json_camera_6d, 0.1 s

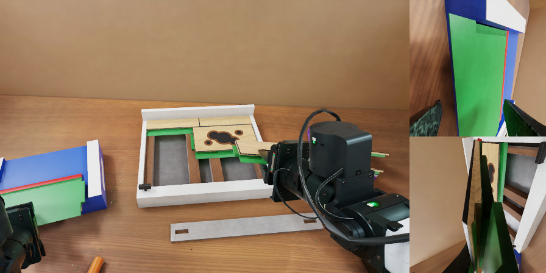R 117 37 535, -35 -26 90, -7 97 25, 12. L -364 175 561, -36 -9 93, -15 -98 -15, 62. Camera 590, 3 -72 -69
{"right": {"position": [0.117, 0.037, 0.535], "rotation": [0.934, -0.024, 0.357, -0.070, 0.966, 0.248], "gripper": 0.012}, "left": {"position": [-0.364, 0.175, 0.561], "rotation": [-0.919, 0.196, -0.341, -0.152, -0.977, -0.150], "gripper": 0.062}}

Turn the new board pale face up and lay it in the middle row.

{"right": {"position": [0.154, 0.070, 0.539], "rotation": [0.942, -0.024, 0.333, -0.041, 0.981, 0.188], "gripper": 0.000}, "left": {"position": [-0.365, 0.168, 0.566], "rotation": [-0.923, 0.198, -0.331, -0.146, -0.974, -0.173], "gripper": 0.062}}
